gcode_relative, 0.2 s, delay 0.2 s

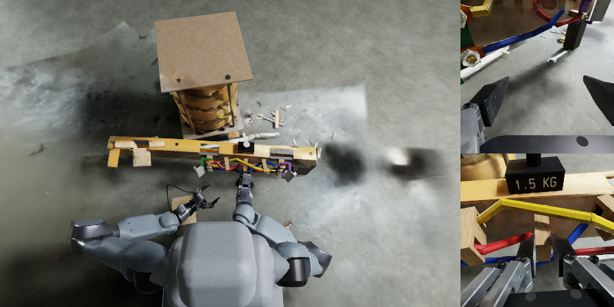R 432 -122 325, 86 -10 -50, -11 -99 0, 20. L 340 43 240, 59 -74 -32, -76 -64 8, 87. Camera 57 -22 1546, 36 -2 -93, -2 -100 1

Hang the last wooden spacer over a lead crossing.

T1 G91 G1 X0.6 Y-0.1 Z-9.5 A-0.2 B0.0 C-0.8 S6.6
T2 G91 G1 X0.0 Y0.0 Z0.0 A0.0 B0.0 C0.0 S87.2
